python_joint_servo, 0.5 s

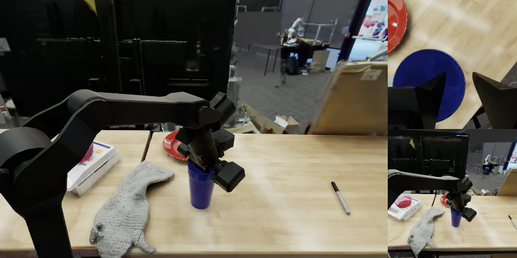R joints -23 96 79 -50 1 6, 359 -155 132, 36 -17 -92, -48 -88 -2, 42. Camera -61 -246 510, 82 30 -48, 36 -93 3
arm.servo_j([-0.399, 1.672, 1.373, -0.869, 0.020, 0.097])
arm.gripper.move(0.042)

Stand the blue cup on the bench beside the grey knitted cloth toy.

arm.servo_j([-0.398, 1.637, 1.398, -0.928, 0.020, 0.098])
arm.gripper.move(0.040)
